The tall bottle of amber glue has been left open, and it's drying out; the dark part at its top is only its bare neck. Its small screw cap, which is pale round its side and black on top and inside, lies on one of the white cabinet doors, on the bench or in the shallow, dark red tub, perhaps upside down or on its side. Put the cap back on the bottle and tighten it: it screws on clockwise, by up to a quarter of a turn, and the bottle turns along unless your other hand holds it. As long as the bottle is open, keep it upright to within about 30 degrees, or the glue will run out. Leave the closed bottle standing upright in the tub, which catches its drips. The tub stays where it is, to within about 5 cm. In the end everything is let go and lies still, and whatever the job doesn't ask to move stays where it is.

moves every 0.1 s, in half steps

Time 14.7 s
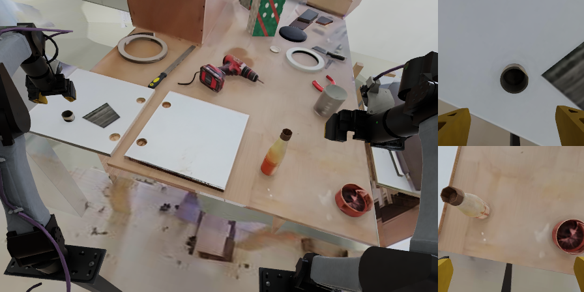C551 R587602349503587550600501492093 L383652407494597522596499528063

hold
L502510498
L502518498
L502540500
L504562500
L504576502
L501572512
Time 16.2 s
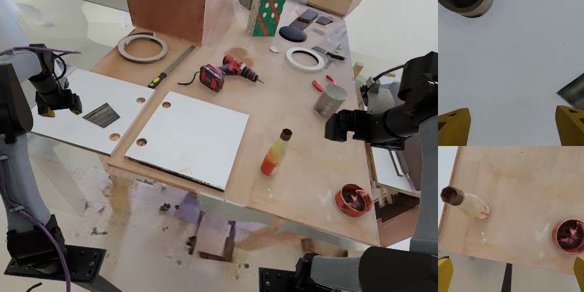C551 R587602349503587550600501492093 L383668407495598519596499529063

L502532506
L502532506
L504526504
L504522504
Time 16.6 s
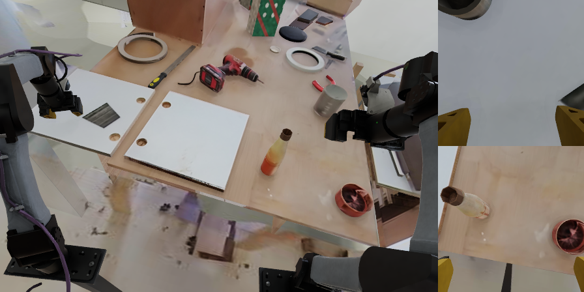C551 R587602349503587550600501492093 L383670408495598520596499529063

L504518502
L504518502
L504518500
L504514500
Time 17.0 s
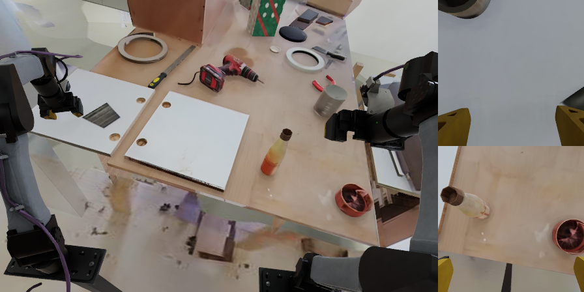C551 R587602349503587550600501492093 L383671408495598520596499529063

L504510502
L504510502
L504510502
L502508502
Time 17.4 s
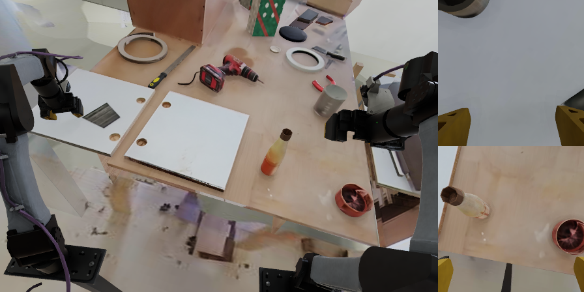C551 R587602349503587550600501492093 L383671408495598520596499529063

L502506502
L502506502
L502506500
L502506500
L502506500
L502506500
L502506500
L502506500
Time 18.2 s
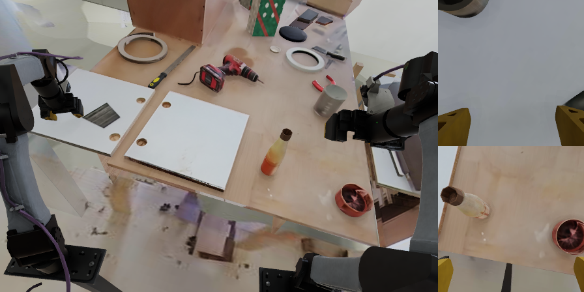C551 R587602349503587550600501492093 L383672408495598520596499529063

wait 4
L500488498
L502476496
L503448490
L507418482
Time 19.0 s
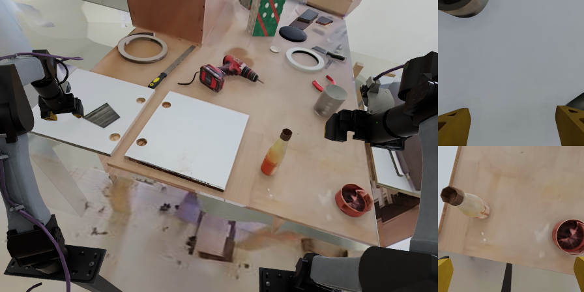C551 R587602349503587550600501492093 L383672407495598520596499529063

L503392486
L499370490506500504500
L487378511516498505500
L475398523520496507500
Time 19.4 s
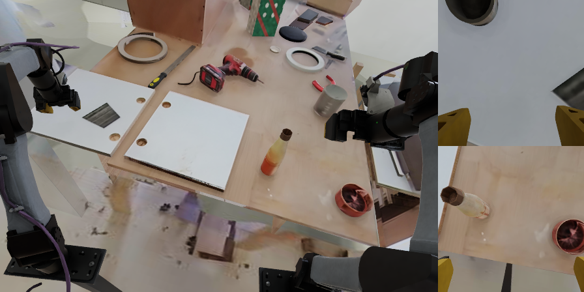C551 R587602349503587550600501492093 L382663409494597522596500529063

L462430542522496507500
L451450557525494509500
L446470563525494509500
L446494569522494507500
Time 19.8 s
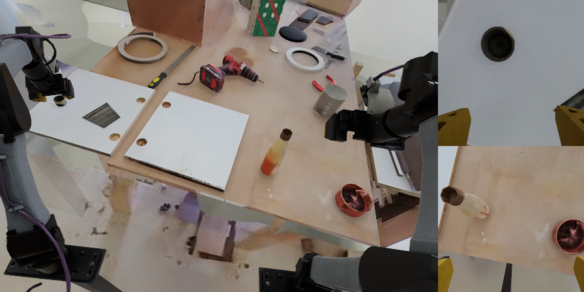C551 R587602349503587550600501492093 L376658416490595531595500532063

L456512563518496507500
L463514558518498507500
L473516548516500505500
L478514541516500505500
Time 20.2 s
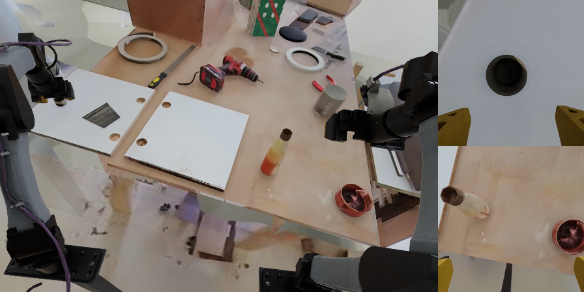C551 R587602349503587550600501492093 L372665421488593534594500533063

L482504533512500503500
L484506527510500503500
L487512521508500502500
L487512521508500502500
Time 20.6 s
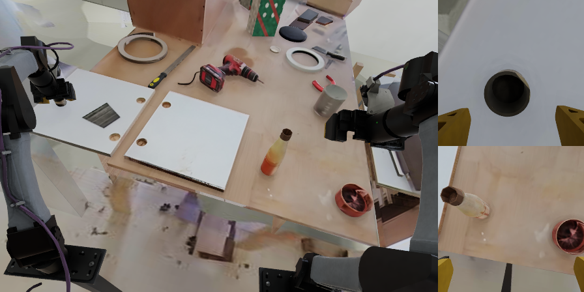C551 R587602349503587550600501492093 L371668424488592536594500533063

L487512519506500502500
L489514515
L489514513
L491510513
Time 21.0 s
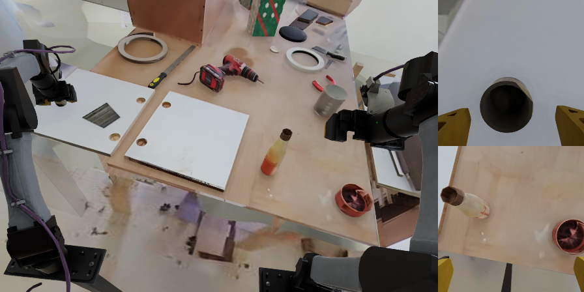C551 R587602349503587550600501492093 L371671425488592536594500533063

L489506513506500502500
L489508513506500502500
L491506511
L492506506
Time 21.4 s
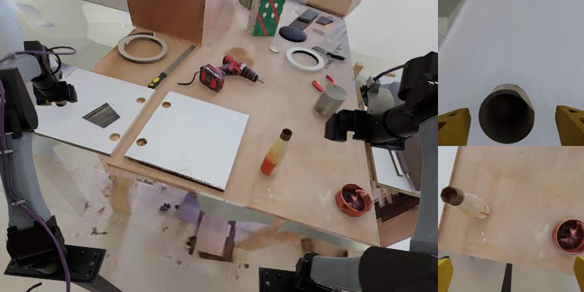C551 R587602349503587550600501492093 L371672426487592538594500533063

L492502504
L492500504
L492498504
L492498504
L492498504
L492498504
L492498504
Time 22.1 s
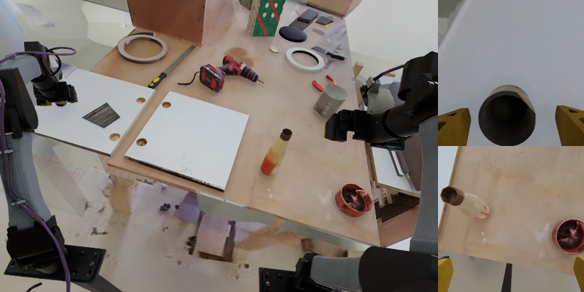C551 R587602349503587550600501492093 L371672426487592538594500533063

L494498504
L494500504
L496500504
L496498504
L496498504
L496500504
L496498504
L496498504
L496498504
L496498504
L496500504
L496498504
L496498504
L498496504
L498496504
L498496504
L498496504502500500460
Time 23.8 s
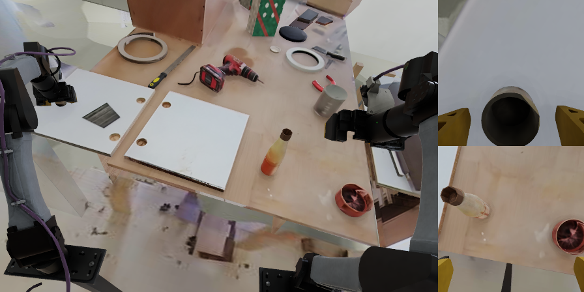C551 R587602349503587550600501492093 L370672426487592538594500534063

L498496504502500500460
L498496504502500500475
L498496504502500500485
L498496504502502500485
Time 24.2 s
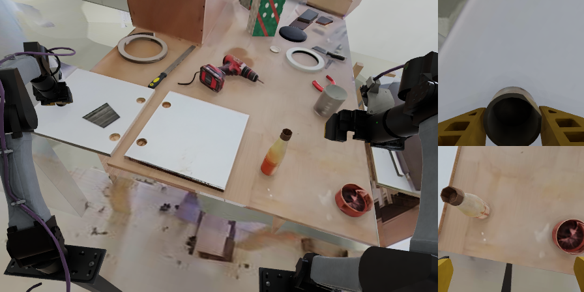C551 R587602349503587550600501492093 L370673426487592538594500534036

L498496504502502500485
R488504503500500506469 L498482502
R478508505501502510469 L500468502
R455514511501504522483 L502438502
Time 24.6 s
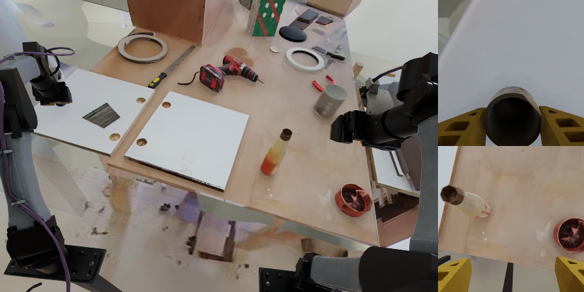C551 R586604348501587548600503491063 L369672426486591538594500534036

R435518516504506532500 L502408500
R437510518506506532500 L504408496
R429508518506508536500 L525416479500502494490
R419504521508510542500 L544426461501504488490
